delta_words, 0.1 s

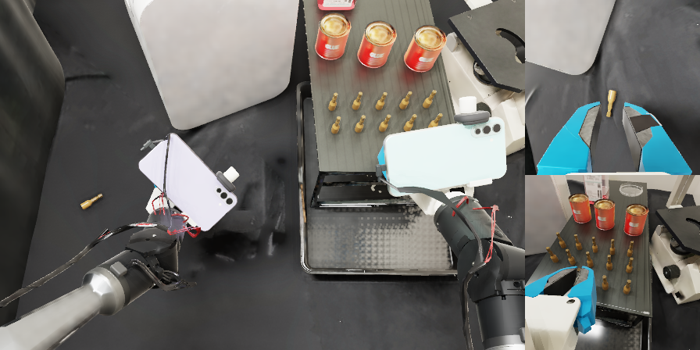R 224 669 347, -9 56 82, 99 0 10, 5. L -144 830 361, -3 72 69, 62 56 -55, 25. Camera 886, 1 92 40, 100 -2 0

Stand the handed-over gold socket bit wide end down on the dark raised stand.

R right 0 tipaway 0 close 5 L up 1 away 1 tipaway 0 open 1
